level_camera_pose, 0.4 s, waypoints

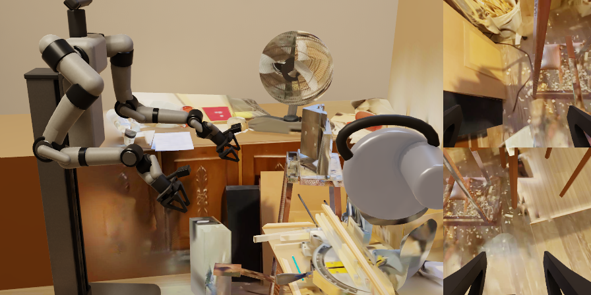R -121 770 1538, 70 71 -7, -10 -1 -100, 49. L 67 778 2049, 73 68 8, -7 20 -98, 89. Base. Camera 894, 0 34 94, 100 0 0
R470692634570571493490499400049 L517694762573568508493520402089 B500500500

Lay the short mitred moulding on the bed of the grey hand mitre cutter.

B520497511
